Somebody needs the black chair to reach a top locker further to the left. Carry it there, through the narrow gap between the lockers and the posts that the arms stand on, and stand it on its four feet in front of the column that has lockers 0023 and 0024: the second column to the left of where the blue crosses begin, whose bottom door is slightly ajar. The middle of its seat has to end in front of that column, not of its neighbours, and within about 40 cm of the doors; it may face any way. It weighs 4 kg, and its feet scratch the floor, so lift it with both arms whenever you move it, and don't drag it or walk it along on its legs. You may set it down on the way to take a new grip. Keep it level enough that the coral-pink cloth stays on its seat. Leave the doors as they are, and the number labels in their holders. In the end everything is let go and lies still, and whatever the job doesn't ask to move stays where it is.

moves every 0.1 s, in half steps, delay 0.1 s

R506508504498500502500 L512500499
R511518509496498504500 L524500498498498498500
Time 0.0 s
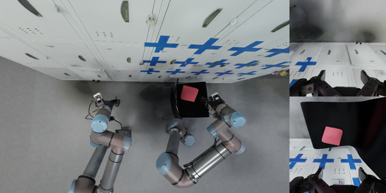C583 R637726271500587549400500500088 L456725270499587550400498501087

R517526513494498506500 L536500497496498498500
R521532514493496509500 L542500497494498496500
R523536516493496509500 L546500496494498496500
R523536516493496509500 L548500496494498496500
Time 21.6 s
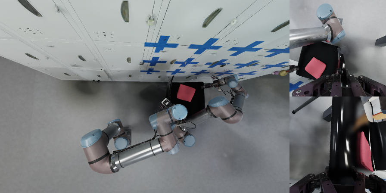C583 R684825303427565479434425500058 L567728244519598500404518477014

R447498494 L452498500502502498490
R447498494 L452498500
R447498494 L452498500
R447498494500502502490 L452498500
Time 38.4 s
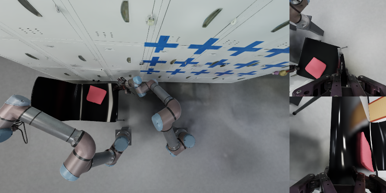C583 R451829297427566480433426501058 L334732239519598500404519479013

R484498499 L490500501
R484498499 L492500501
R484498499 L492500501
R484498501 L492500501
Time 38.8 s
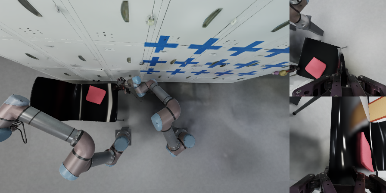C583 R449829297427566480433426501058 L332733239519598500404519479013

R486498501 L494500500
R486498501 L494500500
R486498499 L494500500
R486498499 L494500500
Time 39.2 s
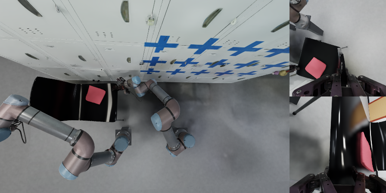C583 R448830297427566480433426501058 L331733239519598500404519479013

R486498499 L494500500
R486498499 L494500500
R486498499 L494500500
R488496499 L494498500
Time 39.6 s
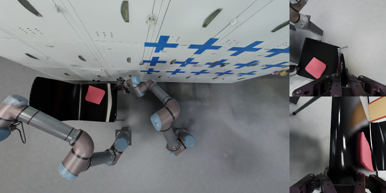C583 R447830297427566480433426501058 L331733239519598500404519479013

R490496501
R490494501
R492494501
R492496501
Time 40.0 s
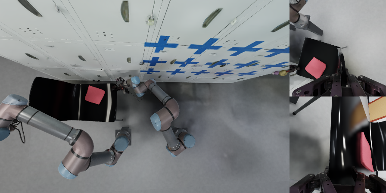C583 R447830297427566480433426501058 L330733239519598500404519479013

R494496500
R494496500
R494496498
R494496498
R494496498
R494496498
R494496500
R494496500
R494496500
R494498500 L502500500
R494500500 L502502500
R494504498 L502506500
R494506498 L502508500
R494506500 L502508500
R494506500 L504508500
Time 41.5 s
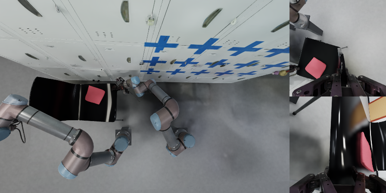C583 R447832297427566480433426501058 L330735239519598500404519479013

R494506500 L504506500
R494506500 L504506500
R494504500 L504504500
R494504500 L502504500
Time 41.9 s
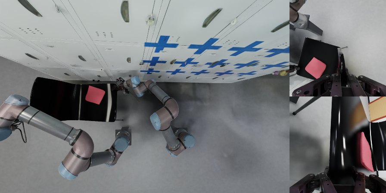C583 R447833297427566480433426501058 L330736239519598500404519479013

R496504498 L502506500
R496506498 L502506500
R496506498 L502506500
R496506498 L502508498
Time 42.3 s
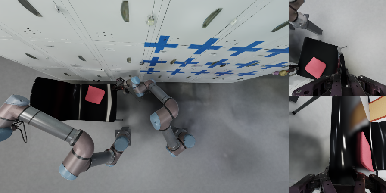C583 R447833297427566481433426501057 L330736239519598501404518479014

R496508498 L502508498
R500500500 L500500500
R500500500
L504490502
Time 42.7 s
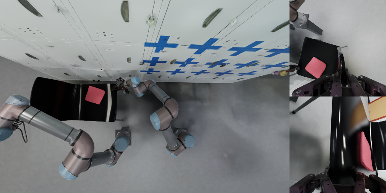C583 R447833297427565481433426501057 L330736240519598500404519479014

L504490502
L504490502
L502492502
L502492502
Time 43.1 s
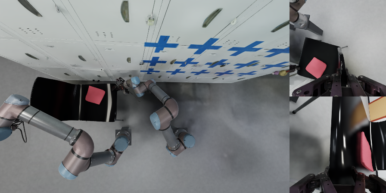C583 R447833297427565480433425501057 L330736240520598500404519479013

L500494500
hold
hold
hold
